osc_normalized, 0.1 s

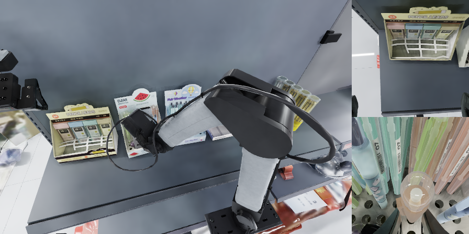R 355 2 70, 78 6 -63, 8 -100 0, 21. L 281 272 317, 49 0 -87, -2 -100 -1, 98. Camera -83 -4 562, 70 -18 -69, -25 -97 0

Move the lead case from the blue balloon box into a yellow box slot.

[-0.085, -0.007, 0.050, 0.000, 0.000, 0.000, 0.56, 0.000, 0.000, 0.000, 0.000, 0.000, 0.000, -1.00]
